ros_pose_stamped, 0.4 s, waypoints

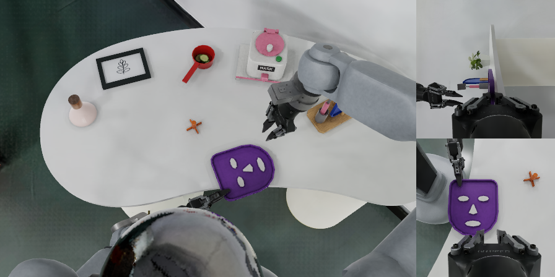R 450 -156 115, -10 28 -96, 93 36 1, 24. L 318 -59 16, 50 -87 0, 0 0 -100, 9. Camera 2 -20 1143, 39 2 -92, 4 -100 0
right_pose: {position: {x: 0.4502, y: -0.1562, z: 0.1153}, orientation: {x: -0.557, y: -0.817, z: -0.088, w: 0.120}}
right_gripper: {position: 0.0237}
left_pose: {position: {x: 0.3181, y: -0.0591, z: 0.0155}, orientation: {x: -0.182, y: 0.683, z: -0.683, w: 0.183}}
left_gripper: {position: 0.0089}

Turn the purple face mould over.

right_pose: {position: {x: 0.4504, y: -0.1560, z: 0.1153}, orientation: {x: -0.557, y: -0.817, z: -0.088, w: 0.120}}
right_gripper: {position: 0.0244}
left_pose: {position: {x: 0.3180, y: -0.0593, z: 0.0050}, orientation: {x: -0.182, y: 0.684, z: -0.684, w: 0.178}}
left_gripper: {position: 0.0000}
